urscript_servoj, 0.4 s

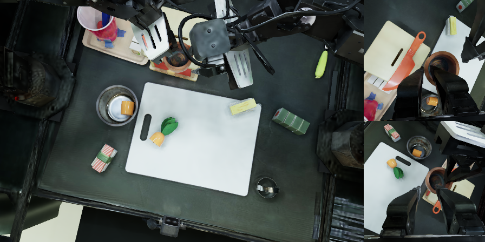R joints -17 1 3 26 50 -58, 71 21 248, -17 64 -75, 87 45 19, 26. L joints 18 -8 17 -3 51 -15, 117 75 211, 10 -49 -87, -85 -49 18, 10. Camera -107 12 704, 12 2 -99, 19 -98 0
servoj([-0.3049, 0.0160, 0.0579, 0.4507, 0.8752, -1.0057]) # right
rq_move(145) # right
servoj([0.3072, -0.1472, 0.2901, -0.0455, 0.8885, -0.2649]) # left
rq_move(212) # left

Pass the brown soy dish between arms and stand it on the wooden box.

servoj([-0.3110, 0.1203, 0.0151, 0.5213, 0.8769, -1.0978]) # right
rq_move(150) # right
rq_move(255) # left
